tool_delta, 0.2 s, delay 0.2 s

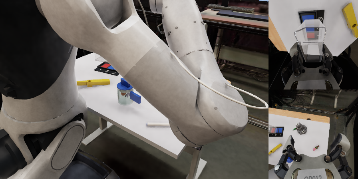R 190 222 746, 38 57 73, 89 0 -46, 126. L -139 365 1009, 1 100 -2, -47 -1 -88, 66. Camera 490, 0 53 85, 100 0 0

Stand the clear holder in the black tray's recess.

L507487514501499499459
